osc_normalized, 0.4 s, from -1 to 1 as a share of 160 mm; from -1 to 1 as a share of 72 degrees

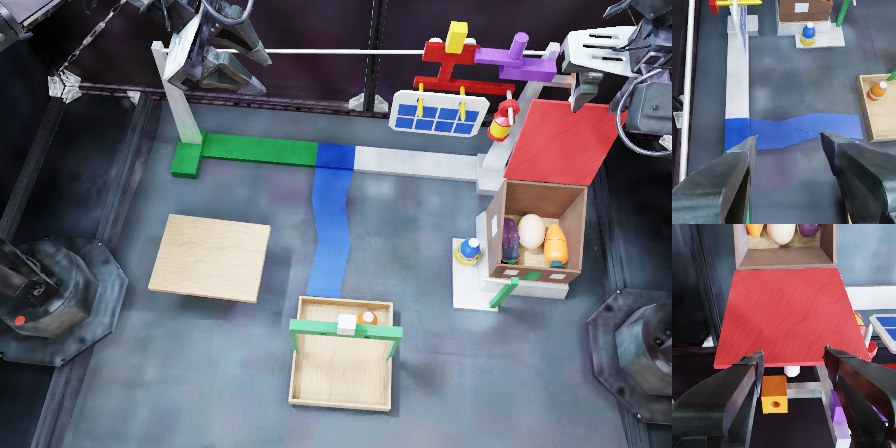R 225 -272 312, 4 0 -100, 1 100 0, 39. L 230 150 318, 0 -76 -65, -100 -1 1, 41. Camera -230 25 838, 44 2 -90, 9 -100 2

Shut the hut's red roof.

[0.273, -0.005, 0.009, -0.005, 0.065, -0.010, -0.21, 0.000, 0.000, 0.000, 0.000, 0.000, 0.000, -0.30]
